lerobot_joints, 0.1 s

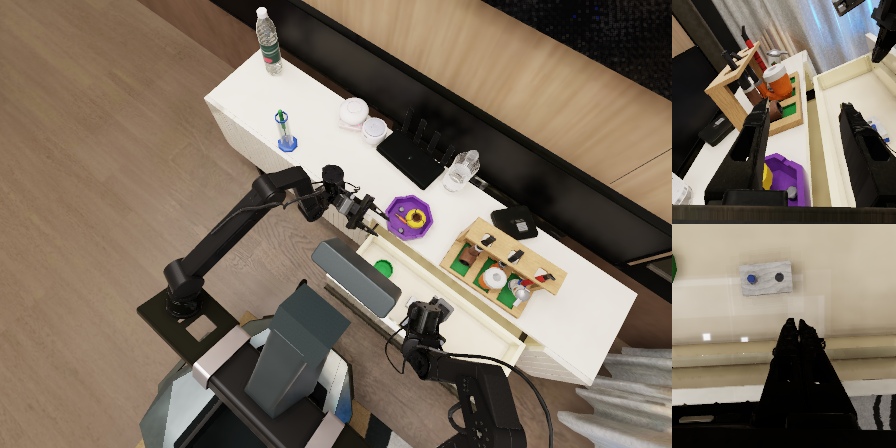R joints 36 97 -32 -25 -33 26, 312 -200 202, 53 -4 -85, -6 -100 2, 0. L joints -17 129 -69 -85 -75 32, 419 42 294, 0 -99 12, -89 -5 -45, 46. Camera 120 -45 1140, 25 21 -94, 64 -77 0
{"right_j1.pos": 35.6, "right_j2.pos": 97.3, "right_j3.pos": -31.7, "right_j4.pos": -25.0, "right_j5.pos": -32.8, "right_j6.pos": 26.3, "right_grip.pos": 0, "left_j1.pos": -17.3, "left_j2.pos": 129.1, "left_j3.pos": -68.7, "left_j4.pos": -85.4, "left_j5.pos": -75.1, "left_j6.pos": 31.6, "left_grip.pos": 47}

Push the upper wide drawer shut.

{"right_j1.pos": 46.8, "right_j2.pos": 100.7, "right_j3.pos": -22.5, "right_j4.pos": -32.2, "right_j5.pos": -37.7, "right_j6.pos": 33.3, "right_grip.pos": 0, "left_j1.pos": -17.3, "left_j2.pos": 129.1, "left_j3.pos": -68.7, "left_j4.pos": -85.4, "left_j5.pos": -75.1, "left_j6.pos": 31.6, "left_grip.pos": 48}
